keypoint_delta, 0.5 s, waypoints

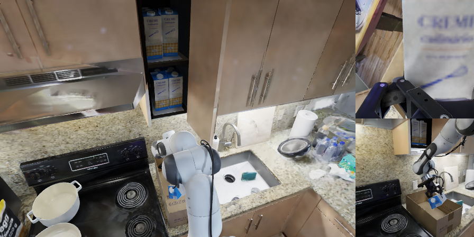R 30 1024 748, 28 78 -57, -64 59 49, 68. Camera 1198, 0 57 82, 100 1 0

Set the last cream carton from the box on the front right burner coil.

R437439378505445487563421421
